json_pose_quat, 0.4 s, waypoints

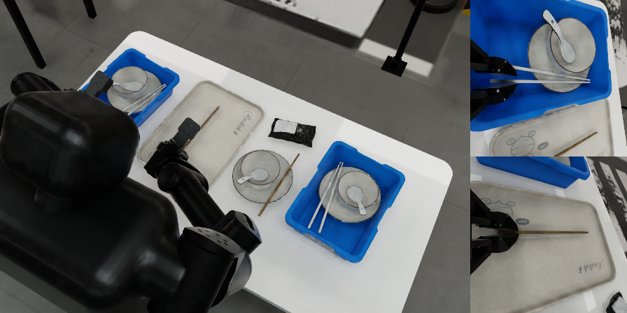R 442 138 24, 55 24 -80, -7 -94 -32, 5. L 426 361 46, 49 -11 -87, -23 -97 -1, 14. Camera -151 -386 1285, 45 25 -86, 49 -87 0
{"right": {"position": [0.442, 0.138, 0.024], "rotation": [0.148, -0.946, 0.078, -0.276], "gripper": 0.005}, "left": {"position": [0.426, 0.361, 0.046], "rotation": [0.027, 0.960, -0.111, 0.257], "gripper": 0.014}}

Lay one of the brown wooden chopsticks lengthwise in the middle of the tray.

{"right": {"position": [0.442, 0.137, 0.023], "rotation": [0.147, -0.946, 0.079, -0.276], "gripper": 0.000}, "left": {"position": [0.428, 0.359, 0.045], "rotation": [0.029, 0.959, -0.110, 0.258], "gripper": 0.013}}
